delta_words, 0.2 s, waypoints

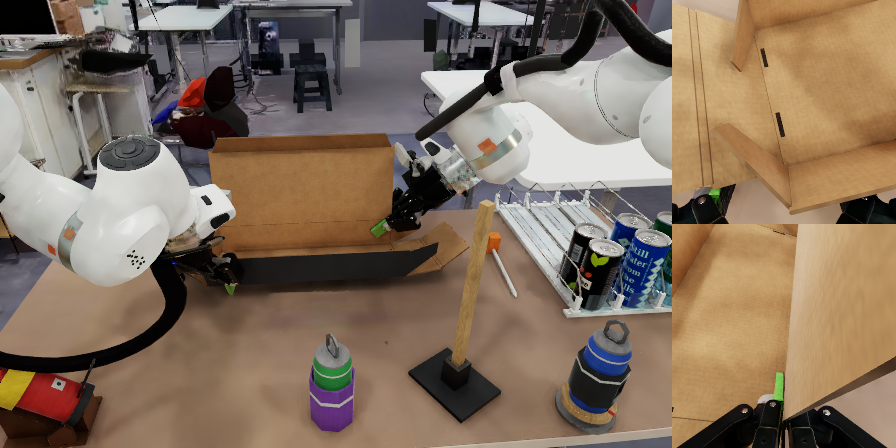R 88 520 842, -78 62 -10, -15 -3 99, 5. L -228 528 660, 4 91 41, 99 3 -15, 84. Camera 564, 0 52 86, 100 0 0

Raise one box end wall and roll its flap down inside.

R right 1 down 2 near 4 ccw 1 close 5 L left 13 down 5 near 11 tipaway 1 ccw 3 tipleft 1
